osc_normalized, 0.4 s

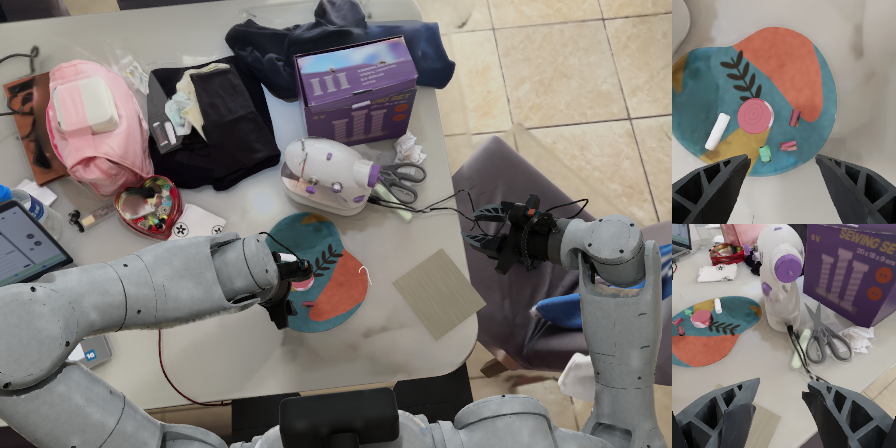R 365 -267 160, 45 68 -59, 82 -57 -4, 37. L 297 75 117, 8 -20 -98, -98 -20 -4, 50. Camera 38 -6 1214, 32 -2 -95, -10 -99 -2

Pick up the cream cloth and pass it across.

[-0.208, 0.082, -0.122, -0.179, 0.079, 0.389, 0.08, 0.019, -0.024, 0.177, -0.210, -0.079, -0.026, -0.27]
